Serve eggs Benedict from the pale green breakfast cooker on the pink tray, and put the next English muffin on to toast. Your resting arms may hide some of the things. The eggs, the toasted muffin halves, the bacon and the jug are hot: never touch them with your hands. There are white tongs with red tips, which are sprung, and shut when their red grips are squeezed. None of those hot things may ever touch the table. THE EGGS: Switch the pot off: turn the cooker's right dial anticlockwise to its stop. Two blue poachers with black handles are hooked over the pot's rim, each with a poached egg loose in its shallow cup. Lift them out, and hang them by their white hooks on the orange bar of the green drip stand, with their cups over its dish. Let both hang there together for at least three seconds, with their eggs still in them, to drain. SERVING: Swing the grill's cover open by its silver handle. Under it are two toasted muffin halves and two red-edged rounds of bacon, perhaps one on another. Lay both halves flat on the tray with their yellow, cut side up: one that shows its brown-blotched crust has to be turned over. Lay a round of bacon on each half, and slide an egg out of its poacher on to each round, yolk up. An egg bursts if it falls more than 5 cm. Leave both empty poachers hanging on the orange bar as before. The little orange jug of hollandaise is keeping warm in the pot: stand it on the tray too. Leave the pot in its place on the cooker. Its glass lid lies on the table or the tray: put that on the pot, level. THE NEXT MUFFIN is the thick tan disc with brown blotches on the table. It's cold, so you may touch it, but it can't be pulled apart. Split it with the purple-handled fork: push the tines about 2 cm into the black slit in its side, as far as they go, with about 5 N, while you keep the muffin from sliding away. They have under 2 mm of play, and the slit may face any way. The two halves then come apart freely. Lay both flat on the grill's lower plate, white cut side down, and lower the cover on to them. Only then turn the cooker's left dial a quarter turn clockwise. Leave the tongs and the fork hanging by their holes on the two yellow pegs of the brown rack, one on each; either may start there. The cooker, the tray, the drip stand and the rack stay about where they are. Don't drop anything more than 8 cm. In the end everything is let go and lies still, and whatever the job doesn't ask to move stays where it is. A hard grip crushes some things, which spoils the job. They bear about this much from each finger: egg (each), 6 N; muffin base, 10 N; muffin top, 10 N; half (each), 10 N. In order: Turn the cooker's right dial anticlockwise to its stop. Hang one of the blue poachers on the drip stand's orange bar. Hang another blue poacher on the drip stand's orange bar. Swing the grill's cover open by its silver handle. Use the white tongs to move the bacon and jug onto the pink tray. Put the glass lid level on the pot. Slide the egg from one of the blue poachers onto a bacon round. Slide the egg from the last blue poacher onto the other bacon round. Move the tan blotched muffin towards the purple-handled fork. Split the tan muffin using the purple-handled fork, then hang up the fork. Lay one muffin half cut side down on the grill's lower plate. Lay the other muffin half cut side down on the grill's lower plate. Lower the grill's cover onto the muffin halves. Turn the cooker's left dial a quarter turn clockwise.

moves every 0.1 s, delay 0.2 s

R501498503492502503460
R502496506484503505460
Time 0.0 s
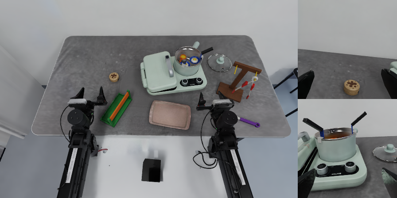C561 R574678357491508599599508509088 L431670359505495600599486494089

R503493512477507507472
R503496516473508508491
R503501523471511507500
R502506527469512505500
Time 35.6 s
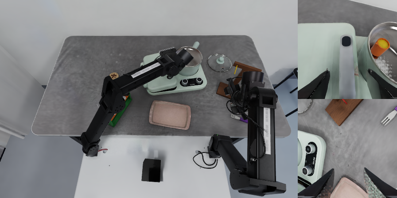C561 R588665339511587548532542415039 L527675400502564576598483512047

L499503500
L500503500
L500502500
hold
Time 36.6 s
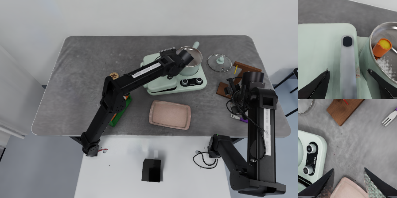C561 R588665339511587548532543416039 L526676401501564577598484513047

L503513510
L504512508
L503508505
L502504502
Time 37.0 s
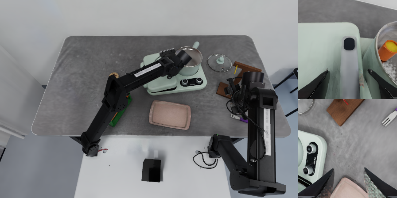C561 R588665339511587548532543416039 L526683406499564577598485514047

L502501500500502499460
L502501500499502499460
L502499500499501499467
L499498500499501500478
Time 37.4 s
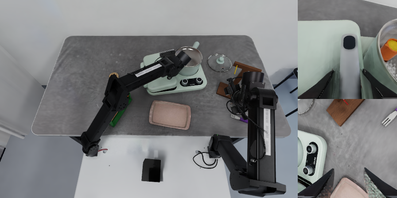C561 R588665339511587548532543416039 L527684406500564577598484513028

L499499500500500500478
L500499500500500500478
L494489499501500492490
L488480498502500485490
L481471497503500477490
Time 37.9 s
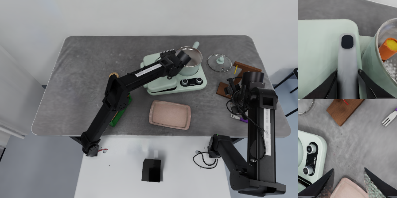C561 R588665339511587548532543416039 L527684406502564577598482512023

L476469497504500474490
L471469496504500472490
L468471496505499471490
L465475495505499471490
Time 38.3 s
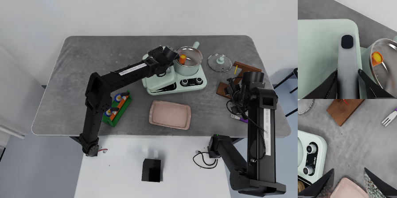C561 R588665339511587548532543416039 L519671405524556579585449510023

L463478495505499471490
L461482495504499471490
L459485495504499471490
L458490494504499471490
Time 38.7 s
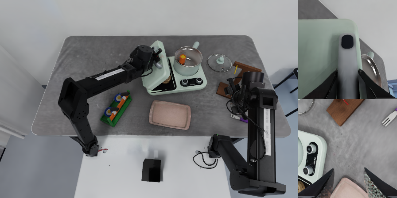C561 R588665339511587548532543416039 L507663404541541581563422507023

L457494494504499470490
L458498495504498471490
L459501495504498472490
L465503496503499476490
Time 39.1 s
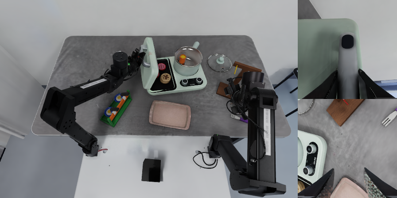C561 R588665339511587548532543416039 L489660401554516583524403503023

L470505497503499479490
L477505498502499483490
L482504499501499487490
L485503499501499489490
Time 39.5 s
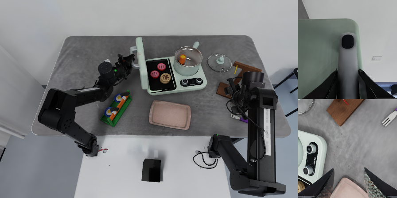C561 R588665339511587548532543416039 L479661400556500583500400500023

L486503500501499490490
L490502500500499493490
L494500501500499496490
L496500501499498498524
